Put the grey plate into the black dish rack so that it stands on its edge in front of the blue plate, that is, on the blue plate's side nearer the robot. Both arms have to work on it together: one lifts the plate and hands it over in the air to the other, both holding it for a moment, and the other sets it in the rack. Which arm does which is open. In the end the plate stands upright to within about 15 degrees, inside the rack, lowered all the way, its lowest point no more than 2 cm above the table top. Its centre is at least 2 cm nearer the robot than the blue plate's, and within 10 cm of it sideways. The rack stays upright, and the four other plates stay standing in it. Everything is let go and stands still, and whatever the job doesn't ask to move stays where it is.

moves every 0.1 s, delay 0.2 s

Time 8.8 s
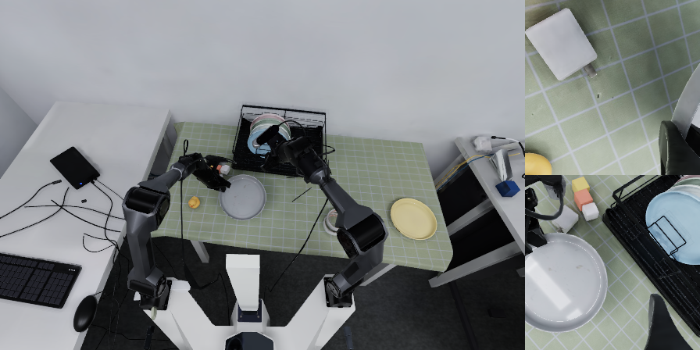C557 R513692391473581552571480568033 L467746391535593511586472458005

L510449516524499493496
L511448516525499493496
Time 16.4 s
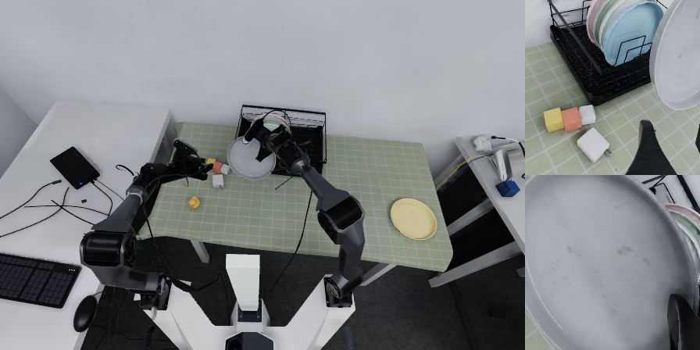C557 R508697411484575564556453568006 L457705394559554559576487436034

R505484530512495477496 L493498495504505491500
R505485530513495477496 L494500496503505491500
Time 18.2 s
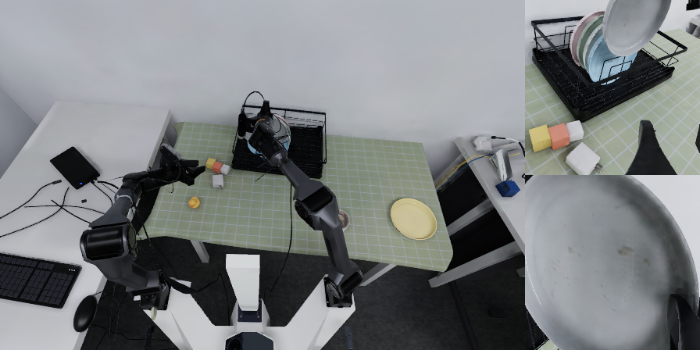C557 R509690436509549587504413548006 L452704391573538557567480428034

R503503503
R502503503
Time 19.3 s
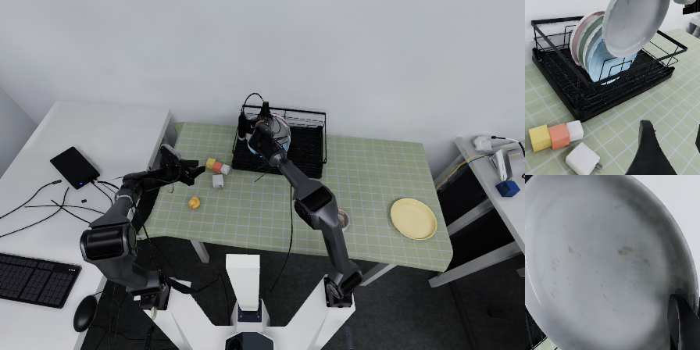C557 R509693436510548587501412548006 L452704391573538557567480428034

R500507497
R500507498
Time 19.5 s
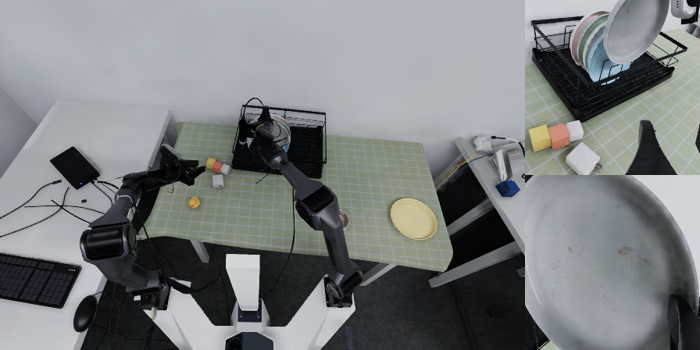C557 R509697435509549587500413549006 L452704391573538557567480428034

R500505497
R500504497
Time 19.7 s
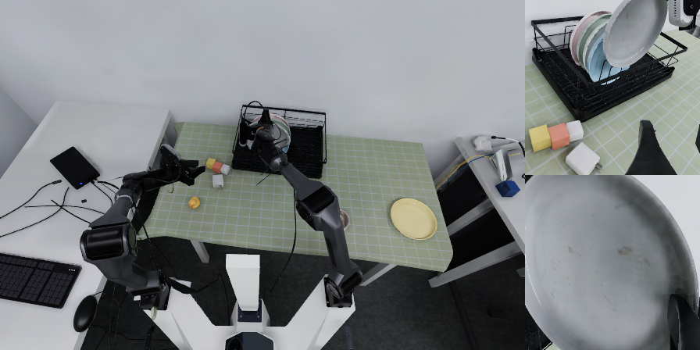C557 R509699435509549587500413549006 L452704391573538557567480428034

R499502495
R498504493
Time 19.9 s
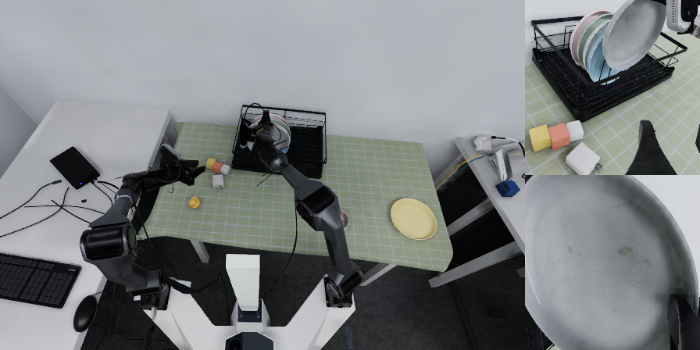C557 R510700435509548587501412548006 L452704391573538557567480428034

R498506491
R498507490
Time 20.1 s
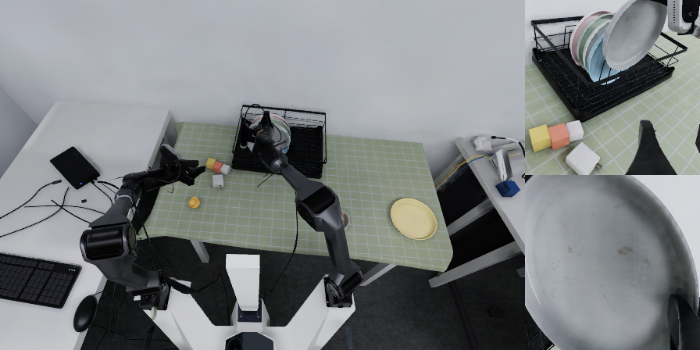C557 R510700435509547588501412547006 L452704391573538557567480428034

R499512494
R499515497
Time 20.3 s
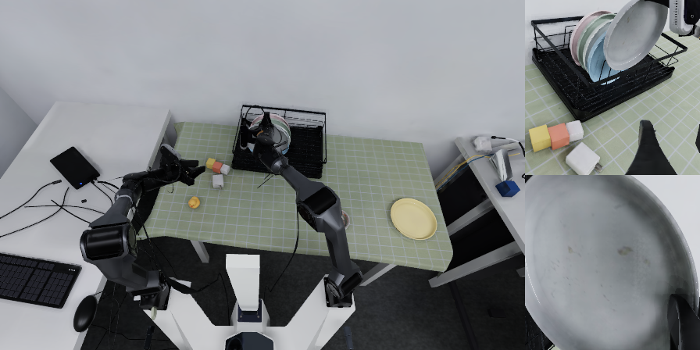C557 R510701434509547588501412547006 L452704391573538557567480428034

R499520500
R499528502
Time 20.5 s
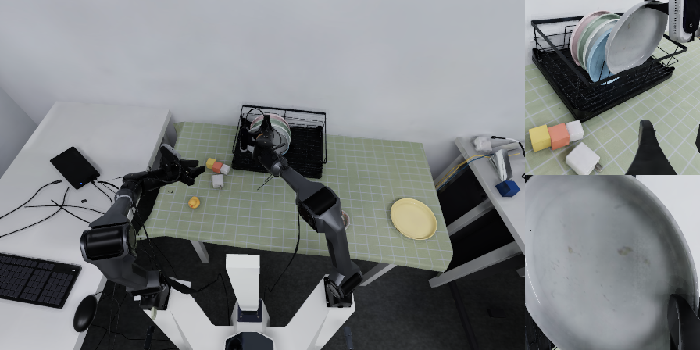C557 R510703433509548587501412548006 L452704391573538557567480428034

R499533504498500499496
R500531505497500499496
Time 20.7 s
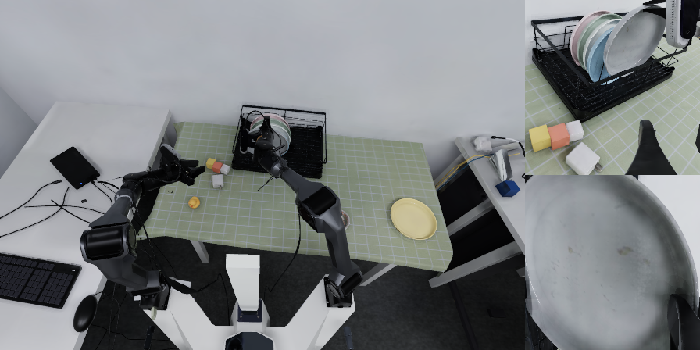C557 R510706433508547588501412547006 L452704391573538557567480428034

R501525505497501500496
R503516503
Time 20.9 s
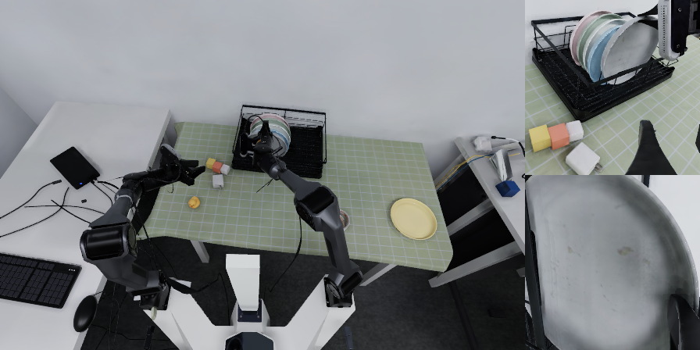C557 R509712433508548587501412548006 L452704391573538557567480428034

R504512502
R504511501
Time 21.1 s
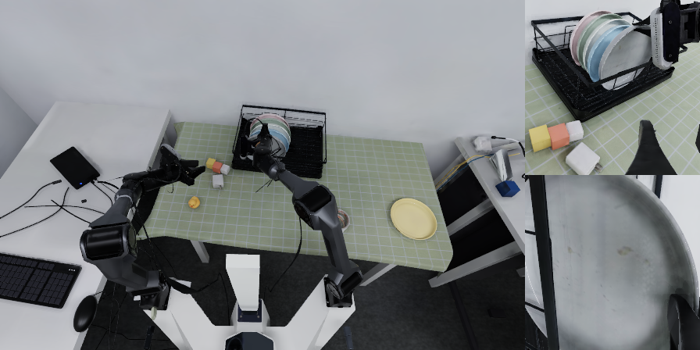C557 R509716434507550586501413550006 L452704391573538557567480428034

R504511500
R505511500
